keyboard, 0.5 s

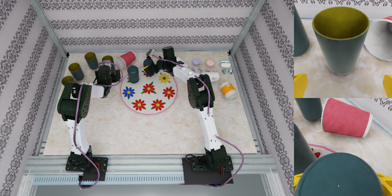R -9 876 736, -77 48 41, 47 0 88, 67. L -244 881 690, -6 46 89, 100 0 6, 87. Camera 955, -1 87 50, 100 1 0

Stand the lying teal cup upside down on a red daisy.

R> x7 L> w1 x1
